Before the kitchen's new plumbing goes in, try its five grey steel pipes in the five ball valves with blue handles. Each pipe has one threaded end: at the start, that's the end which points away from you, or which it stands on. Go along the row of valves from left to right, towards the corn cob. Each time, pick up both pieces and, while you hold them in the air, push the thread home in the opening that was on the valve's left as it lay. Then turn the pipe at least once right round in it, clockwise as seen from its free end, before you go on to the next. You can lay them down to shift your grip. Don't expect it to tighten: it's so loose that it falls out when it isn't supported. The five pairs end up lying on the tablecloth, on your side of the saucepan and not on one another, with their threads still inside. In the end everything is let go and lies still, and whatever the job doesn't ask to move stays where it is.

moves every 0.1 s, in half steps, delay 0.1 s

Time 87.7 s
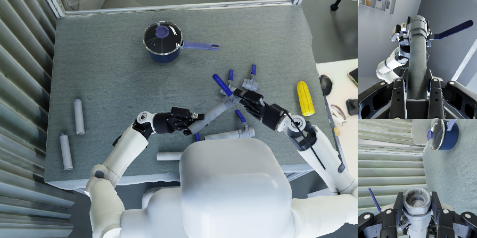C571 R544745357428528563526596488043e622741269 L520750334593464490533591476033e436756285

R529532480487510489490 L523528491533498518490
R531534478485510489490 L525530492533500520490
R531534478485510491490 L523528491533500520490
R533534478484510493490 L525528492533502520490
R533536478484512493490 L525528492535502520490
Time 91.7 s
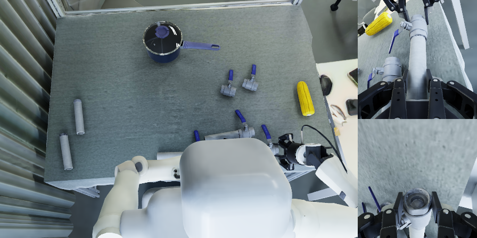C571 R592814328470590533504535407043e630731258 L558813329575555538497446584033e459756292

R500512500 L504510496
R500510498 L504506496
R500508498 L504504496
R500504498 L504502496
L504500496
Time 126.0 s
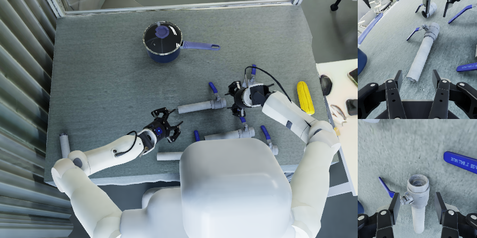C571 R546804377468590529514535407053e599729313 L490800360555552565446463575054e414738289

R520480503502510496500e518482499 L417508475492478499500
R522482505502510496500e516482499 L417508475492478499500
R525482510502510496500 L417508477494478500500
R523486512502510496500 L417508475494480500500
R525488512502510496500 L417508475494480500500
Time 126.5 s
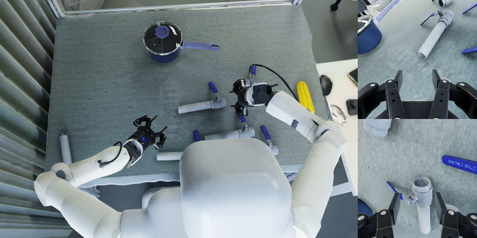C571 R550800378473591533507536407053e603727312 L473800353546554571432469567054e404735279

R523490512502510498500 L417508477494480500500
R525490514502510496500 L417510475494482500500
R525494514502510496500 L415510475496480500500e471484452
R525494516502510498500 L415510475496480500500e473484452
R529498516502510496500 L418512473494482500500
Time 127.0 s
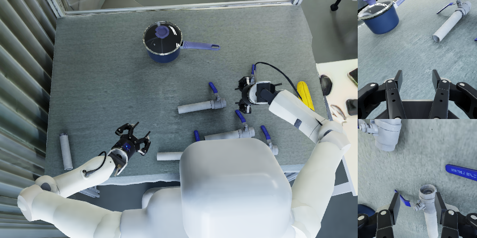C571 R555799380477591536500537407053e604726311 L456800346537554576422474557054e397731269

R531498516502510496500 L416510473494482500500
R529498516502510496500 L415508475496480500500
R529500516502510496500 L416510473496480500500
R527500516502510498500 L418510473496482500500
R527502516502510498500 L418510473496482500500
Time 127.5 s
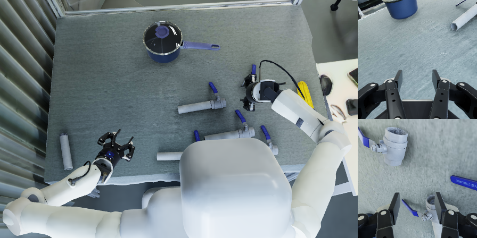C571 R561799384482590539494538408053e604726311 L439801340528554579413479545054e392726261

R527504516502508496500 L416510473496480500500
R527504514502508496500 L416512473494480500500
R525504516504508498500 L418512473496482500500
R525506516502510498500 L418510473496482500500
R525508514502510496500 L416510473496480500500
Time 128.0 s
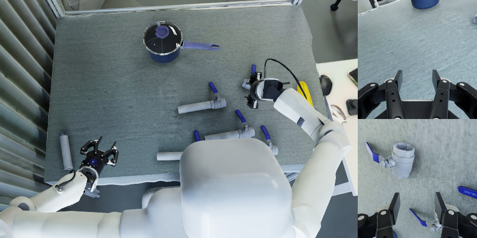C571 R567800387486590541488540409053e604726311 L421802334518555582406483531054e389721255

R523506514502510496500 L415508475498480500500
R525508514502508496500 L418510473496480498500
R525508514502508498500 L418510471496480498500
R523508514502510498500 L418508473498478500500
R525510514504512496500 L420510473498476498500
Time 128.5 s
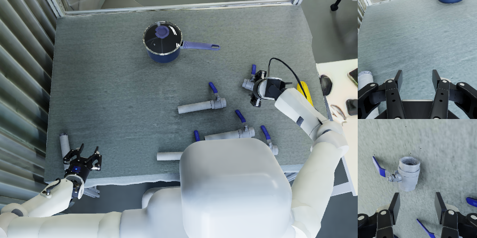C571 R572802390491589544482542411053e603727312 L404804328506554584402488514054e388717251

R523510514504510496500 L422510473500476496500
R521512511502510496500 L428508473500478498500
R515508509502508498500 L445506478498484500500
R512506505502506498500 L453504485498484500500
R512506505502506498500 L455504487500484498500
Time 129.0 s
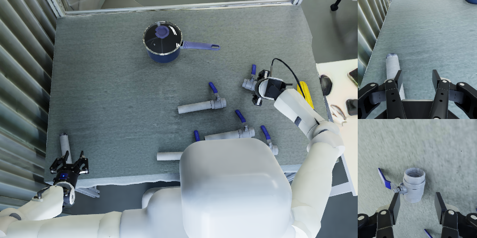C571 R575804392496588547477544413053e601728312 L391805324494553584400493497054e388717248

R512506505502506498500 L459504485500486500500
R512504505502506498500 L467504488500486500500
R512504505502506498500 L471504490500488500500
R508502505 L477502490498492502500
R508504503500504498500 L477502490500490500500
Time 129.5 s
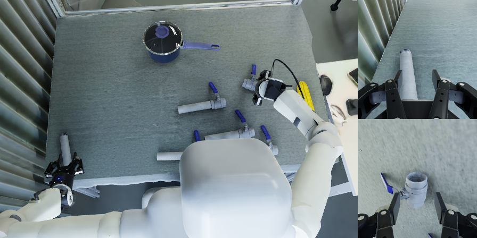C571 R576805393498588548474546415053e601729312 L385806321487552584401496487054e388717247

R508506503502506496500 L474502492502484498500
R508506503502508496500 L474504492502480496500
R508506503502508498500 L476502492502480496500
R506504502 L482502493500490498500
R506502500 L488502493
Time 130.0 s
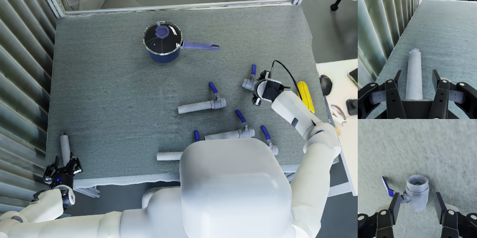C571 R577806394501587549471547417053e600730312 L382806321478550584404501474054e388719247

R506500500 L488500495
R506500500 L488500495
R506500500 L488500497
R506500500 L488500497
R504500500 L492500497
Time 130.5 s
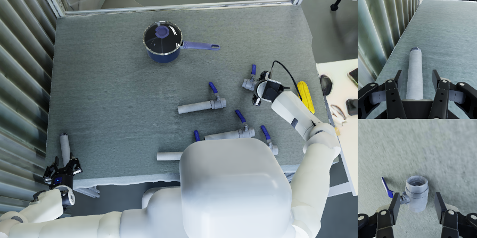C571 R577807394501587549470547417053e599730312 L381807320478550584404501474054e388719246

L494500498
L496500498
hold
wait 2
R501516510 L497516508
R503528516 L497530512
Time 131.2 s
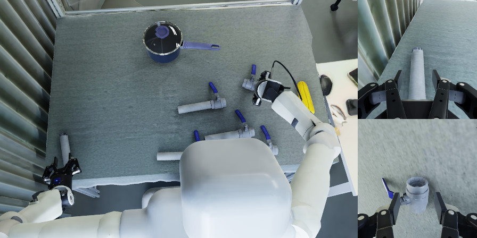C571 R578808395502587549469548418053e598731312 L380808320477551583404500473054e389719247

R495528516 L501530516
R493514510 L501518510
R495512508500496500500 L501514510
R497514510 L501516510
R497514508 L503514510
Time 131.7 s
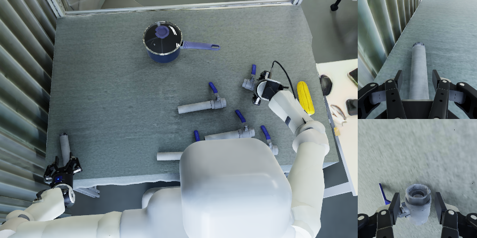C571 R579813397502587549470547417053e592732314 L379813322477551583404500473054e391725248

R494510508 L501512508
R496508506 L502510506
R495510508 L502512506
R495512508 L503512508
R494508506 L503510508
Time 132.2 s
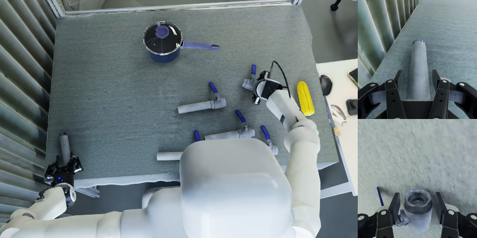C571 R579816399502587549470548417053e587733316 L379816324477551583404500473054e392728249

R494502504500498498460 L504504504500500500460
R496498502500498498460 L504500502500500500460
R498498500500498500460 L504500502500500500460
R496498500500498500460 L502500502500500500468
R496498502500498500460 L502500502502500500468
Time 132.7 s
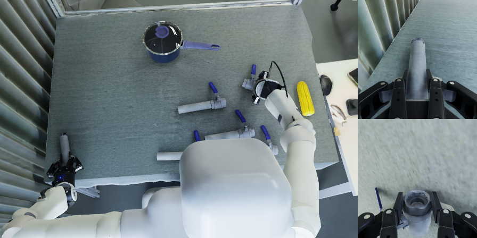C571 R578817399502587549471548417043e585733317 L379817324476551583404500473033e392728249

R496498502 L502500502502500500468
hold
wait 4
R500482498 L500472498
R500466496 L502446496
R504458496 L494430496506498494490
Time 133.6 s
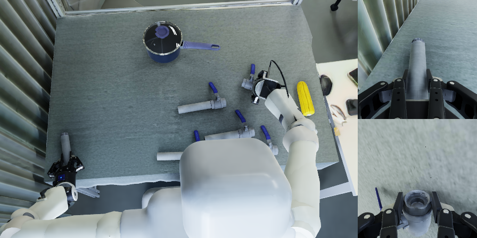C571 R578813399502587549472548417043e589732316 L381812324477551583404500473033e391725249

R504458496 L496428498513498485490
R502464498508496505490 L502432500518498477490
R502474500513492509490 L506434502520496473490
R504482498515490509490 L514436507520496469490
R502484496517488509490 L519438509520496469490
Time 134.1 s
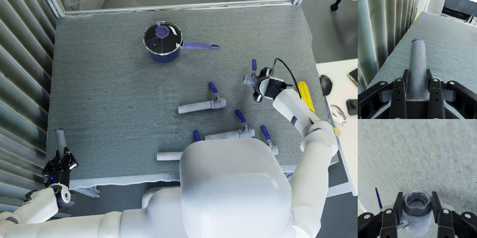C571 R577805399495583556474553419043e600730312 L384796324485542590408527472033e387713246

R500484496517488509490 L527438512520498467490
R502484496517488509490 L531440512520498467490
R500480496519488509490 L535442514518498467490
R502480494519488509490 L541444515518500467490
R500478494519488509490 L543446517516500467490
